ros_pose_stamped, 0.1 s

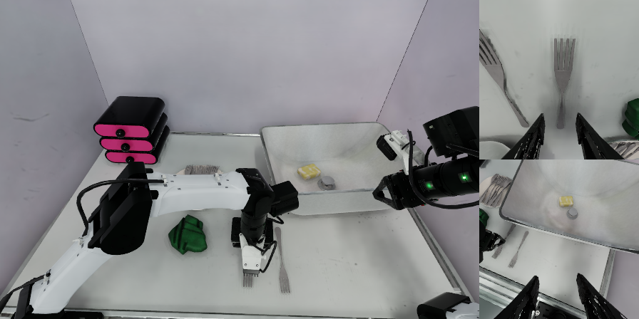R 218 -316 260, 52 21 -82, 38 -93 0, 50. L 205 -28 42, 7 0 -100, 2 100 0, 41. Camera -166 4 677, 75 1 -66, 3 -100 2
right_pose: {position: {x: 0.2178, y: -0.3157, z: 0.2602}, orientation: {x: -0.937, y: -0.183, z: -0.290, w: 0.057}}
right_gripper: {position: 0.0496}
left_pose: {position: {x: 0.2047, y: -0.0275, z: 0.0421}, orientation: {x: 0.011, y: 0.999, z: -0.001, w: 0.037}}
left_gripper: {position: 0.0414}

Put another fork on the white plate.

right_pose: {position: {x: 0.2178, y: -0.3157, z: 0.2602}, orientation: {x: -0.938, y: -0.183, z: -0.290, w: 0.058}}
right_gripper: {position: 0.0500}
left_pose: {position: {x: 0.2058, y: -0.0247, z: 0.0342}, orientation: {x: 0.025, y: 0.999, z: 0.008, w: 0.043}}
left_gripper: {position: 0.0417}
